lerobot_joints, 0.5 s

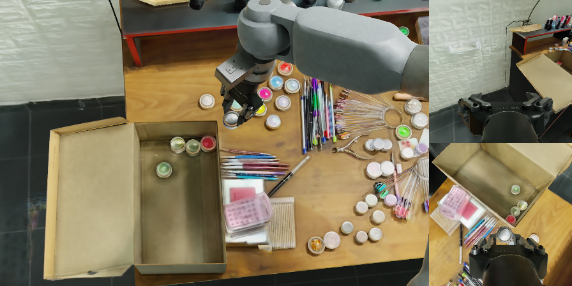R joints -140 -69 88 79 40 -10 -66, 494 -51 153, -13 20 -97, 85 52 -1, 36. L joints 135 -41 -113 -91 -39 22 75, 296 595 266, 72 -37 -59, -46 -89 -1, 102. Camera 94 63 1201, 32 -6 -95, -18 -98 0
{"right_j1.pos": -139.8, "right_j2.pos": -69.0, "right_j3.pos": 87.6, "right_j4.pos": 79.0, "right_j5.pos": 39.7, "right_j6.pos": -9.7, "right_j7.pos": -65.6, "right_grip.pos": 35, "left_j1.pos": 135.1, "left_j2.pos": -41.0, "left_j3.pos": -112.6, "left_j4.pos": -91.3, "left_j5.pos": -38.7, "left_j6.pos": 22.5, "left_j7.pos": 75.4, "left_grip.pos": 100}

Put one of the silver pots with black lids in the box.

{"right_j1.pos": -140.3, "right_j2.pos": -73.2, "right_j3.pos": 90.6, "right_j4.pos": 82.7, "right_j5.pos": 45.0, "right_j6.pos": -22.7, "right_j7.pos": -60.2, "right_grip.pos": 29, "left_j1.pos": 135.1, "left_j2.pos": -41.0, "left_j3.pos": -112.6, "left_j4.pos": -91.3, "left_j5.pos": -38.7, "left_j6.pos": 22.5, "left_j7.pos": 75.4, "left_grip.pos": 100}
